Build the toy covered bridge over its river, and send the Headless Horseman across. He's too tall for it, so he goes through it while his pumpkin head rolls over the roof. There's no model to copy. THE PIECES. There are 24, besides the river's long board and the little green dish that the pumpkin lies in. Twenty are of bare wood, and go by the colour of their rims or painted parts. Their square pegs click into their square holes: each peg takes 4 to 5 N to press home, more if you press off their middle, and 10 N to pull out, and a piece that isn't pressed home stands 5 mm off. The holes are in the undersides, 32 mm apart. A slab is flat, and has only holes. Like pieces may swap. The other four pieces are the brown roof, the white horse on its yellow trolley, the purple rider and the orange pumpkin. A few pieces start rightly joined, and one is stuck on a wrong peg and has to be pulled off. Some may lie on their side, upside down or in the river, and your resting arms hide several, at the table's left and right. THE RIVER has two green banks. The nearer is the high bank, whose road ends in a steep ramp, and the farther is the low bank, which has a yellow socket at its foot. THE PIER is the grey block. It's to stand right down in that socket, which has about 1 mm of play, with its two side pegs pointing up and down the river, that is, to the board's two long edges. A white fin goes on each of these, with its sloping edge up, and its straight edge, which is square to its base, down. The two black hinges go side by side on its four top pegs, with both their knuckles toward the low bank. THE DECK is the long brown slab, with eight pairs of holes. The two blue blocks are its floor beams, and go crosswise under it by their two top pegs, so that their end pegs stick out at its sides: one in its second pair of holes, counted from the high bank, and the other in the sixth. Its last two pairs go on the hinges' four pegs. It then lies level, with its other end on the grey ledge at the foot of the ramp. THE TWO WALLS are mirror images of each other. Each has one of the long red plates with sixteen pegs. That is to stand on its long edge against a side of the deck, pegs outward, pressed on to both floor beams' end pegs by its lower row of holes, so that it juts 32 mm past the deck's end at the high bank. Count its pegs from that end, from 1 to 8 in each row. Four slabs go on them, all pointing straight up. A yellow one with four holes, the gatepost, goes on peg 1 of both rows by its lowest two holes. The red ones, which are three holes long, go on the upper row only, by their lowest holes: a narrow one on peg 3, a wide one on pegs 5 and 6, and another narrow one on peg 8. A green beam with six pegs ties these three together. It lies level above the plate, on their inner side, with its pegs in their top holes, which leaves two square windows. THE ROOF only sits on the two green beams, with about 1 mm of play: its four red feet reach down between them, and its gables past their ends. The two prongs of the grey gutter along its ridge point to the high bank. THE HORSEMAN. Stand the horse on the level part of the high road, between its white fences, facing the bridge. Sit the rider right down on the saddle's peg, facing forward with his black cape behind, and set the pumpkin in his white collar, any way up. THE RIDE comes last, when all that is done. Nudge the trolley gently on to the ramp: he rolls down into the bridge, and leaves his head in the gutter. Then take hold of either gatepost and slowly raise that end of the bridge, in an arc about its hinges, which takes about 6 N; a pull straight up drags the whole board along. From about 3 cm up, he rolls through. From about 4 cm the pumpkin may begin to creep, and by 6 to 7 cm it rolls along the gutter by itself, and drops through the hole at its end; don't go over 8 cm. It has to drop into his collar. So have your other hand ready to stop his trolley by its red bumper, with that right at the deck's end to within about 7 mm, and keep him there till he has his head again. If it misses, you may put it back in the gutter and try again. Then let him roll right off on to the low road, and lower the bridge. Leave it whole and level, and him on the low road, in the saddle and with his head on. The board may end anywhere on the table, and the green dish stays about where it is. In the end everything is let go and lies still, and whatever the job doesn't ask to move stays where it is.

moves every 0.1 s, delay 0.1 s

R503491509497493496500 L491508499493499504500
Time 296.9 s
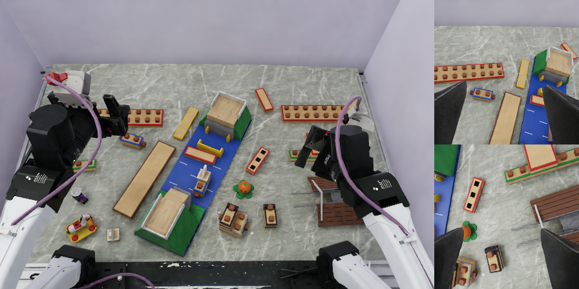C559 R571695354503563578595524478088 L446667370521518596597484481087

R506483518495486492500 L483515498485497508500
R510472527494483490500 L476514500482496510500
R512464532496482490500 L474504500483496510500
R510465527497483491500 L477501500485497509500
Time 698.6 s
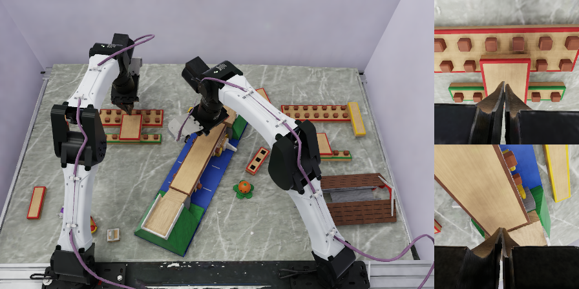C559 R505720391484598507432484571000 L441732414501598520600499497000

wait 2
L489495501501499500500
L478490501502497500500
L465491500503495500500
L454492499504494500500
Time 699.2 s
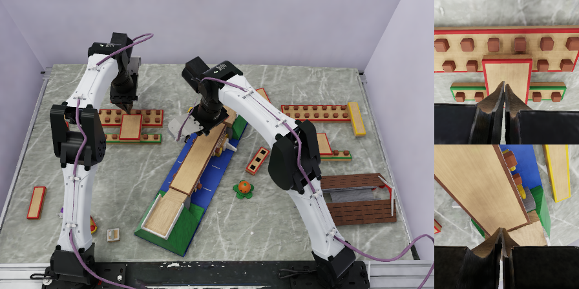C559 R505720391484598507432484571000 L438732414501598520600499500000

L450491498505494500500
L451487499506495500540
L455483501508496501540
L457484500507496501540
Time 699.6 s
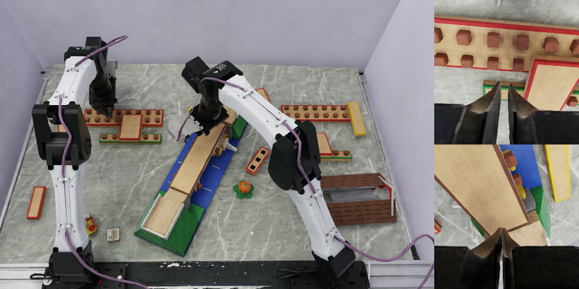C559 R505720391484598507432484571000 L421734411499598519599499510037

L469486500506498501520
L468487500506498501515
L465489498505497501507
L459489496505496500500
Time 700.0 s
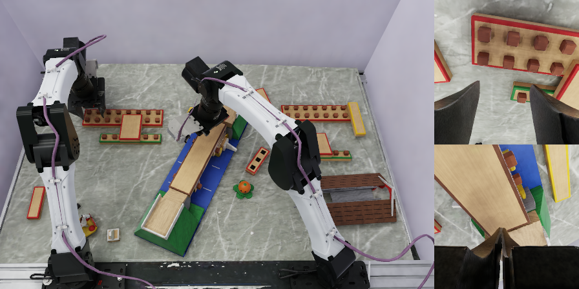C559 R505720391484598507432484571000 L410734410497598520599500516057

L468487498505497500500
L465487498506497501500
L468487499506497501500
L470487500506498501500
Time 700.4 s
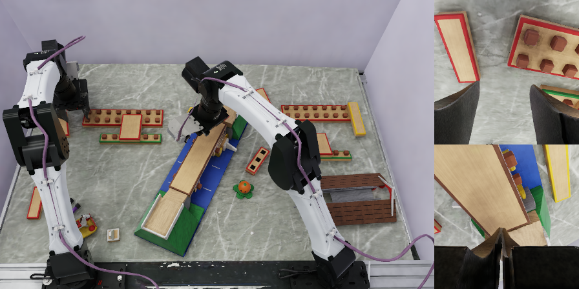C559 R505720391484598507432484571000 L398735408496598520597499523057

L473486501506498501500
L479486502506499502500
L482490503505500502500
L487492505505500502500
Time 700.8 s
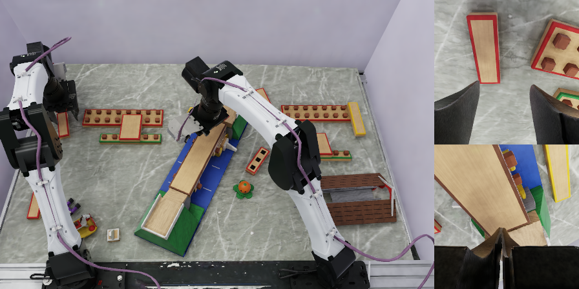C559 R505720391484598507432484571000 L391735406495598521596499527057

L488494504505501501500
L489496505504501501500
L489498504504500501500
L489500502503500501500
